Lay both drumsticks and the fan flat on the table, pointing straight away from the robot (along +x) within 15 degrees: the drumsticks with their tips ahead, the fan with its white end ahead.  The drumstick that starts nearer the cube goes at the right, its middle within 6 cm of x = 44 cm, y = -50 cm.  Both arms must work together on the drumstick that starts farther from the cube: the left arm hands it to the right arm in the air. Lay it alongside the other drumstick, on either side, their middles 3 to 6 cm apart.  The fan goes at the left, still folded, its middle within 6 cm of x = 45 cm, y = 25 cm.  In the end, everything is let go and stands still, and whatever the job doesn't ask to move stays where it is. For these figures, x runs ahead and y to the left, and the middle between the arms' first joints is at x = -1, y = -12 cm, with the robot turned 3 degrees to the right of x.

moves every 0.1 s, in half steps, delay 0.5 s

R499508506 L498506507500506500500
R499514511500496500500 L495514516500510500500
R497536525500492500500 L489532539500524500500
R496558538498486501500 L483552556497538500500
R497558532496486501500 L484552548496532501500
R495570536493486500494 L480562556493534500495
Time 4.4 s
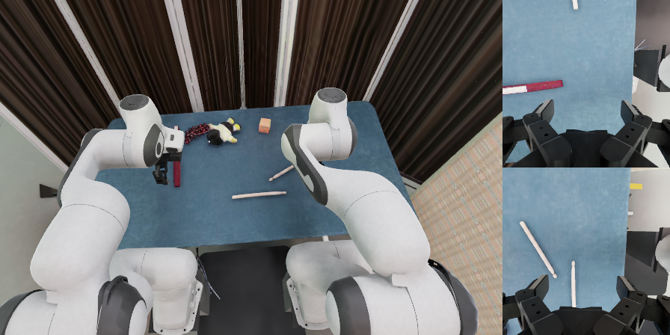C559 R555708382503600501508501400085e561622264 L432709375499600499501499400085e436622258

R496576541493484500494 L479564564494540502495
R495564536493486500495 L481552557494536502500
R496570541493484500500 L479556564494538502500
R496572544494482499500 L478560570494542502500
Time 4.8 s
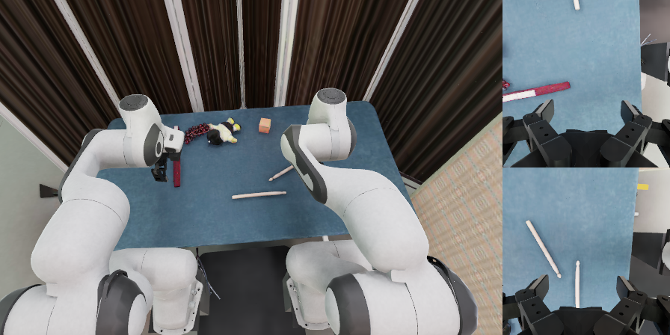C559 R554711386502600504511503401085e561621267 L430712380499600502488502401085e435621262

R496560541496484501500 L481550560495536504500
R496564544494482499494 L479556564495538504500
R497568548494482499494 L478560570495542504500
R498558544494484499495 L481552560495536504500
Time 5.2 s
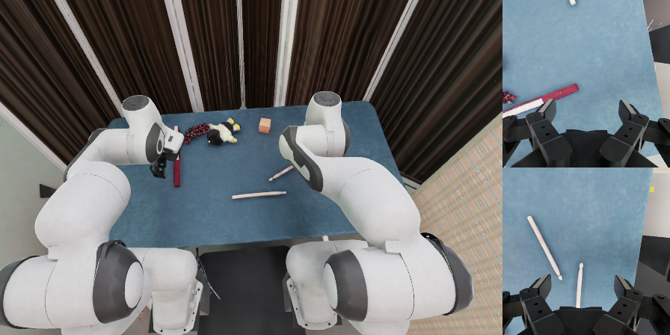C559 R554718390502600503516502401079e561618274 L428719387500600502474502404080e433617272

R498564550494484499500 L477558565495538504493
R497568552494482499500 L476562571495542504493
R498560547494484499500 L481554560495536504495
R497566548494484499495 L480560566494538502500
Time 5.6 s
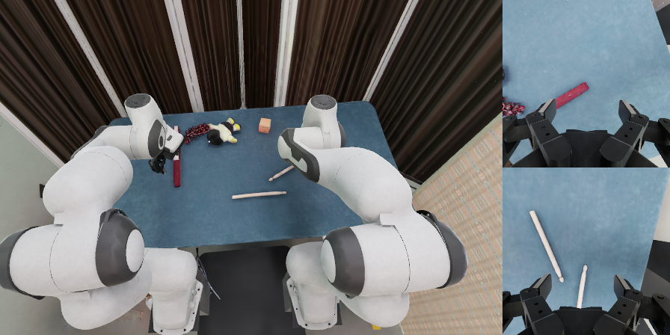C559 R553726395501600503523502403076e561616284 L426725395500600502457502410080e432615284

R496572554494482499495 L481564570496542501500
R497560545496484498495 L485554562497536500500
R497568548494484499500 L486560567497536500495
R496572551494482499500 L486564571496540498495
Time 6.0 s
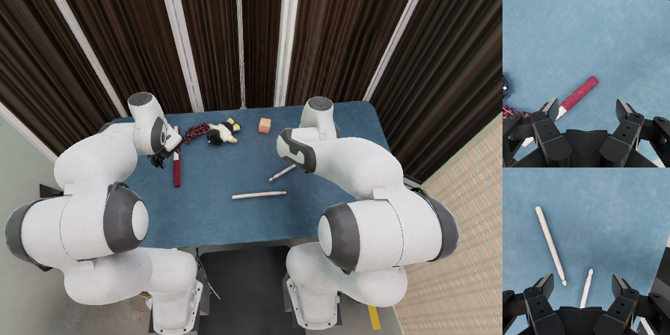C559 R553733400501600503529502404073e560615294 L423732403500600502440501420073e432615296

R497562545494484499500 L489556561498534497500
R495568549496484501494 L487562568498536497500
R496574554496484501494 L483566573497540500500
R495564546497486500495 L486556561497532500500
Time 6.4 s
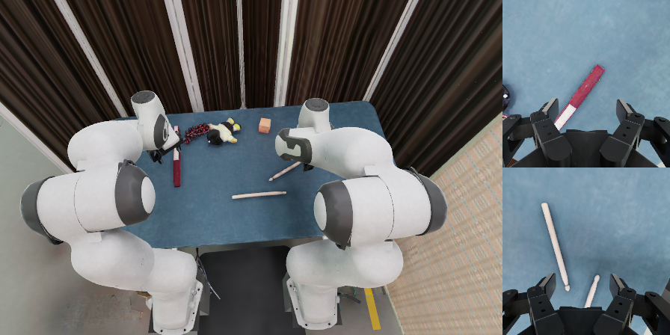C559 R552740406501600502535502406068e560615305 L420739411499600501426500433074e432616308

R494570548496486501500 L483562566497534500500
R494570548496484501500 L480562566498536497500
R494564545497486502500 L481558560498532497500
R493560543497488502495 L483554556498528497494
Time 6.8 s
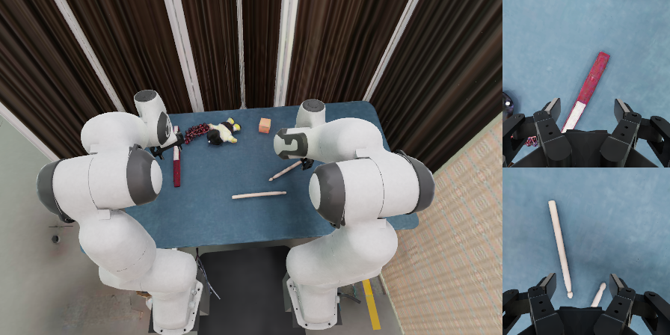C559 R552747411501600502542501409064e559616315 L419745419499600501415500448069e433619319

R494556538497490502495 L487550553499526496494
R493550533497490502500 L492544546499522496495
R493544530497492502500 L493540540499520496500
R494540525497492502500 L496534534499516496500
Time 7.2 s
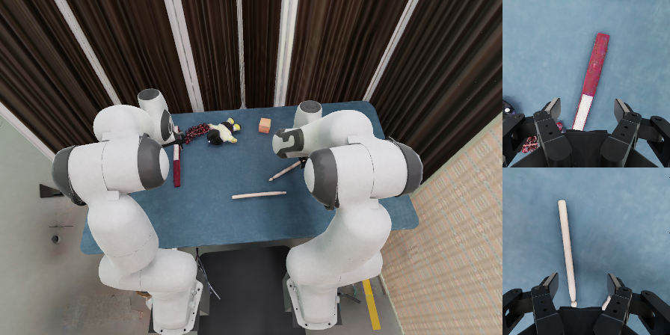C559 R551755417501600501548501412062e558619325 L416752427498600501407499464069e433623330

R494536522497494502500 L498530530499514496500
R493534520498494504500 L498528527500512497500
R493532518 L497528525500510497500
R493532518 L497528525499510496500
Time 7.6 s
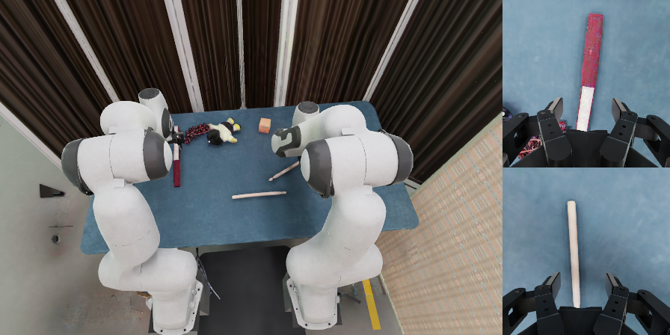C559 R551760421501600501552500415057e557622332 L414757433498600500403498477063e432627337

R493532518498496501500 L497528522499510496500
R494528515 L499524518499508496500
R494526512 L501520514499504496500
R495522509 L501518512
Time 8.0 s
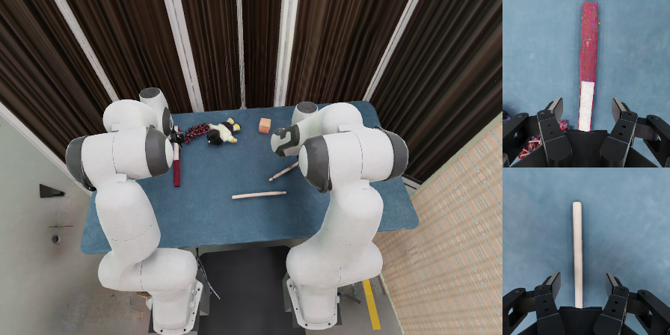C559 R551763423501600501554500416057e556624335 L413759436498600500401498483063e432630340

R493520508 L502516509
R495520506 L500514507
R495520506 L499510506
R495518506 L500506503
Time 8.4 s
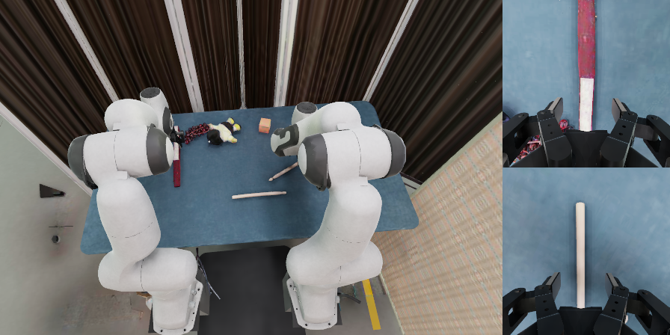C559 R551764425501600501555500416057e556624337 L413761438498600500401498487063e431631342

R495514506
R496508505
L502496499
L502496499
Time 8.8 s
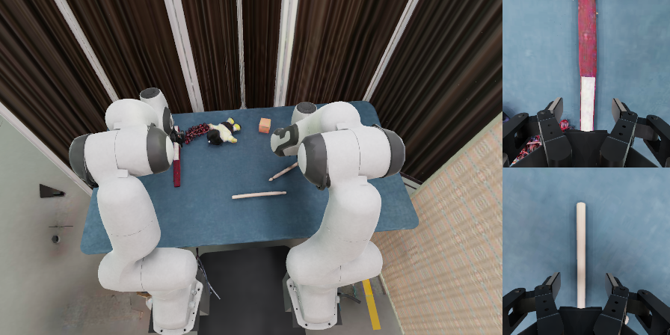C559 R551765425501600501555500417057e556625338 L413763439500600500401500488063e431632344

R502494499 L500496497
R502494496 L500498497
R502494496 L500498497
R502496496 L500498497
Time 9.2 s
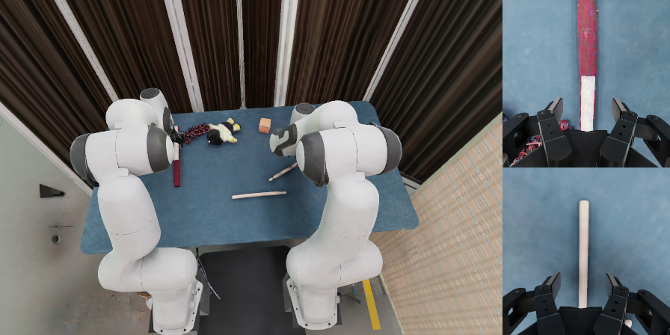C559 R550768426501600500556500417057e556626340 L413764440500600500401500488063e431633345

R502496496 L500498497
R502496496 L500498497
R502496496 L500498497
R502496496 L500498497
R501496494 L500498497
R499496496 L500498497
R499496496 L500498497
R499496496 L500498497
R499496496 L500498497
R501496494 L500498497
R501498494 L500498497
R501498494 L500498497
R501500494 L500498497
R499500496 L500498497
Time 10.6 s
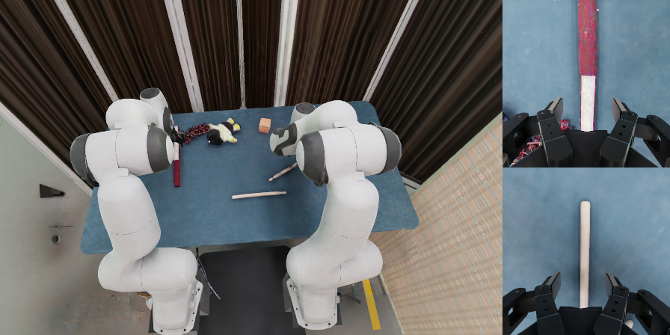C559 R550767426501600500556500417057e556626341 L413763440500600500401500488063e431633345

L500498497
L500498497
L500498497
L500498497
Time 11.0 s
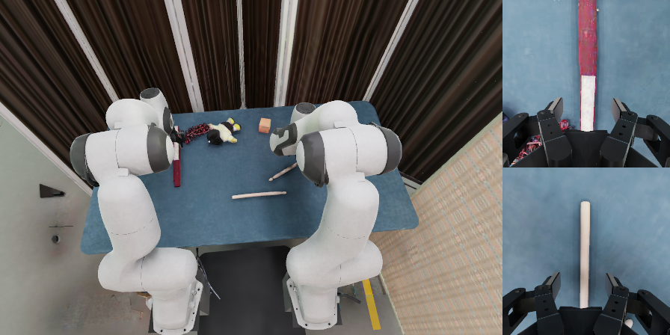C559 R550767426500600500556500417057e556626340 L413763440500600500401500488063e431633345

R501512502 L500514497
R501522502 L500530497
R501538502 L502550499
R502550503 L500564503500502500500
R502558509 L499572511
R503560513 L498572514
R502558516 L498566517
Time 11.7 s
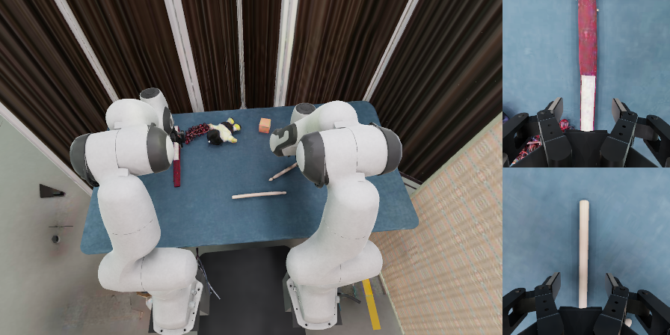C559 R550767425501600500556500417057e556626340 L413763440500600500401500488063e431633345

R501548517 L496554518
R501542517 L497544520
R500538520 L496538521
R500536520 L497538522
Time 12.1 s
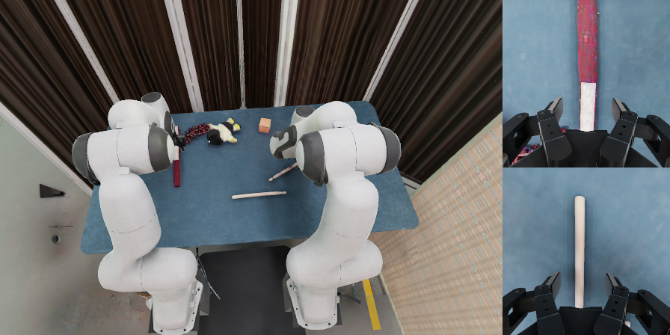C559 R550770424501600500556499417057e556627341 L413769438500600499401500488063e431635346

R500538520 L497540522
R500540520 L495542524503504500500
R500536523 L495538524
R500532523 L495532524
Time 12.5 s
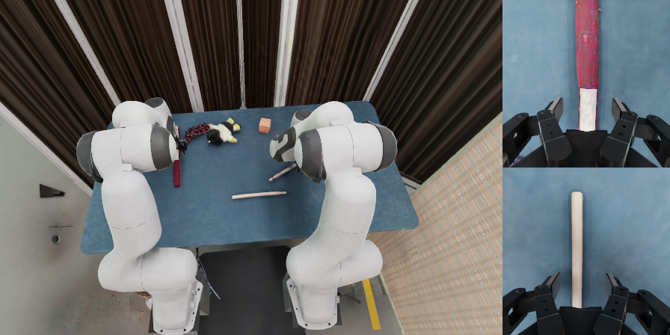C559 R551775423501600499556499417057e555629344 L413774437500600499401500488063e431637349

R500528523 L497526525
R500524523 L497522525
R500524523 L497520522
R499522521 L498516517
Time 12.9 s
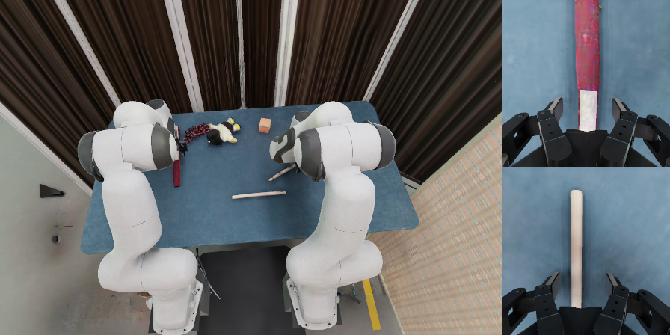C559 R551776423501600499556499417057e555629345 L413776437500600499401500488063e431638350

R501518517 L497510510
R500512513 L498504504
R499504506
L500494497
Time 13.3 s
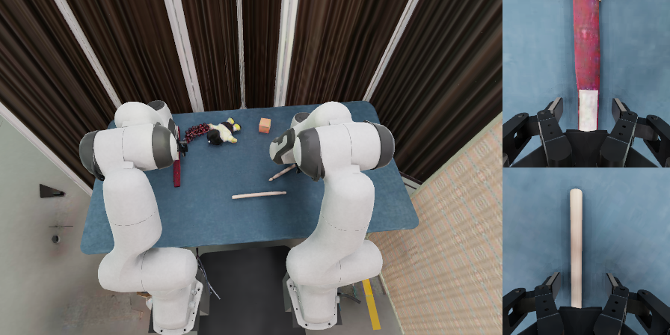C559 R551778423501600500556499417057e555630346 L413778438500600499401500489063e430640352

R499492498 L502494496
R498492497 L502494496
R498492494 L502494496
R498492494 L502494496
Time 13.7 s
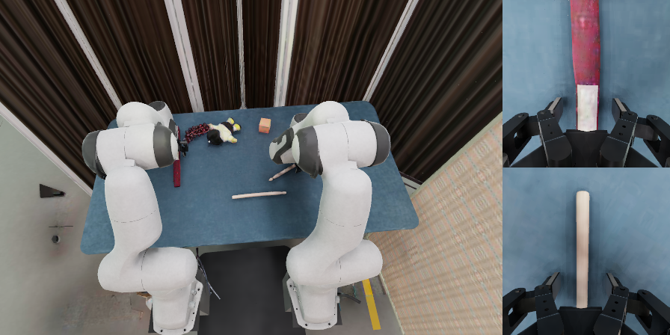C559 R551781426501600500556500417057e555633349 L413781440500600500401500489063e430642354

R499492496 L501494494
R501492494 L501494494
R501492494 L501494494
R501492494 L501494494
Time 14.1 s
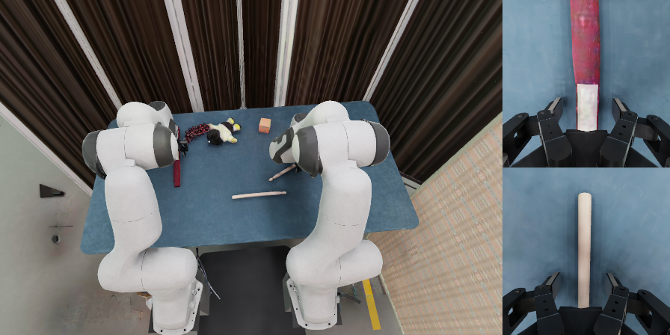C559 R551781427501600500556500417057e555633350 L413781441500600500401500490063e430642354

R501494494 L501494494
R500496493 L501496494
R501498492 L502498493
R500500490 L501500492
R501500492 L501500492
R501500494 L501500494
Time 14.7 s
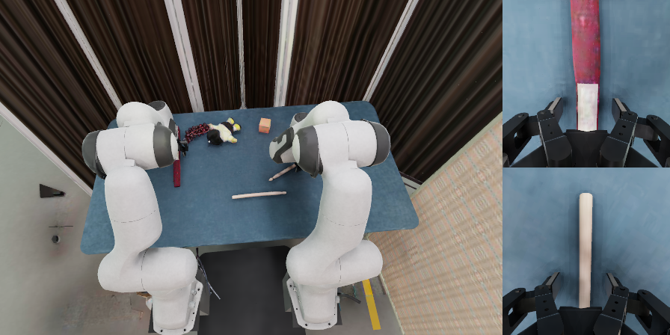C559 R551780427500600501556500417057e555633350 L413781441500600500401500490063e430642354

hold
hold
hold
hold
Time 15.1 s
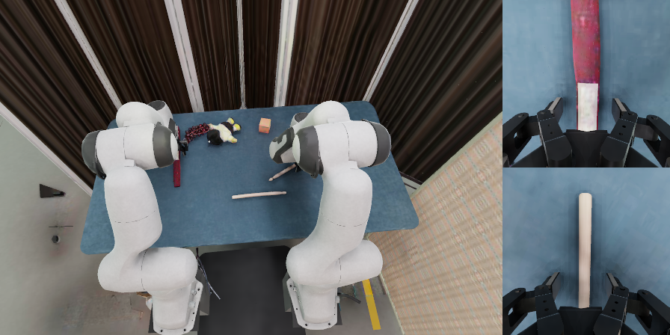C559 R551780426500600500556500417057e555632349 L413780441500600500401500489063e430642353

R500500500498500501460 L500500500500500500460
R500500500498500501460 L500500500500500500460
R501500502500500500460 L500500500500500500460
R500500503500500500461 L500500500500500500460
R500500503500500500476 L500500500500500500469
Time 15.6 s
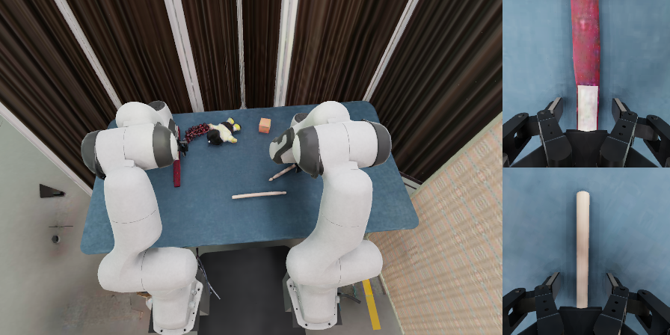C559 R551780426500600500556500417057e555632349 L413780440500600500401500489063e430641353

R500500503500500500486 L500500500500500500472
R500500503500500500486 L500500500500500500472
R500500503500500500486 L500500500500500500472
hold
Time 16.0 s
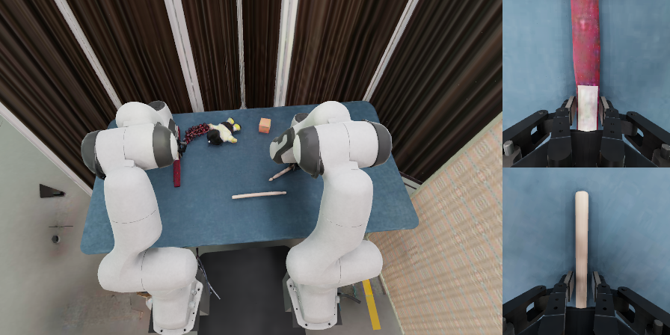C559 R551780426500600500556500417019e555632349 L413780440500600500401500489030e430641353

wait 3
R500484503 L500488500
R500468503 L500476500
R504436502500508500490 L500442500
R510408500500518500490 L500414497
R519412495502530499490 L495398486
R525428491502542499490 L487392473
R525458486502540499490 L482414466
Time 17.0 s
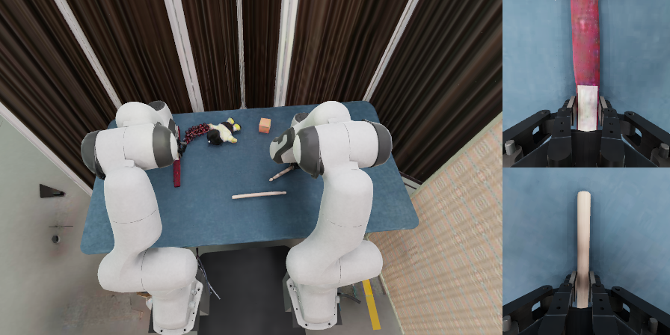C559 R551779426500600500556500417014e555631348 L413780440500600500401500489028e430641353

R524484479500542500490 L469444443
R525496476499544498490 L459472423
R521502479499538498490 L457490424
R523500480500540497490 L455500418
